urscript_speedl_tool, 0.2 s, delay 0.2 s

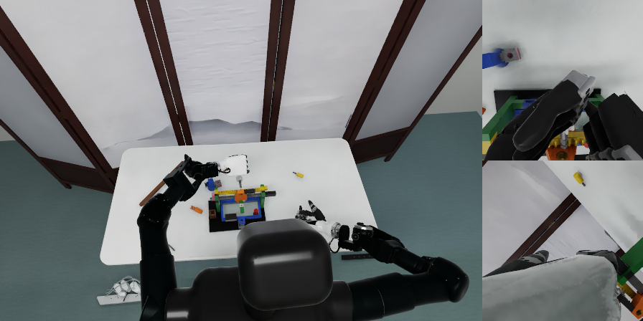R 244 1025 501, -8 16 98, -69 70 -17, 36, tips -18 136 187, -13 184 188, -25 143 149, -46 148 144, -68 151 138. L -19 1023 651, 5 98 19, 99 -7 10, 15, tips 45 121 189, 45 178 194, 49 130 148, 69 134 140, 89 138 129. Camera 1182, -1 82 57, 100 1 0

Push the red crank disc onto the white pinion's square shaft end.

speedl(in_tool([0.000, 0.000, 0.000, 0.00, 0.00, 0.00]), a=5) # right
rq_move(149) # right
set_thumb([0.000, 0.000, 0.000]) # right
set_index([0.000, 0.000, 0.000]) # right
set_middle([0.000, 0.000, 0.000]) # right
set_ring([0.000, 0.000, 0.000]) # right
set_little([0.000, 0.000, 0.000]) # right
speedl(in_tool([-0.005, -0.001, 0.005, 0.00, 0.00, 0.00]), a=5) # left
rq_move(255) # left
set_thumb([0.000, 0.000, 0.000]) # left
set_index([0.000, 0.000, 0.000]) # left
set_middle([0.000, 0.000, 0.000]) # left
set_ring([0.000, 0.000, 0.000]) # left
set_little([0.000, 0.000, 0.000]) # left
